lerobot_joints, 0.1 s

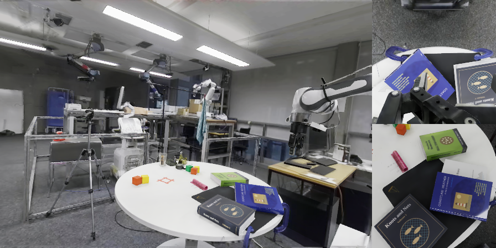R joints -4 -34 -12 -144 -1 109 -13, 353 -88 366, -1 10 -99, 2 99 10, 87. Camera 68 939 549, 73 -67 -7, -67 -74 8
{"j1.pos": -3.9, "j2.pos": -33.8, "j3.pos": -12.0, "j4.pos": -144.1, "j5.pos": -0.7, "j6.pos": 108.9, "j7.pos": -12.7, "grip.pos": 100}

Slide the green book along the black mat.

{"j1.pos": -1.3, "j2.pos": -26.2, "j3.pos": -13.1, "j4.pos": -141.3, "j5.pos": -3.9, "j6.pos": 114.8, "j7.pos": -23.4, "grip.pos": 100}
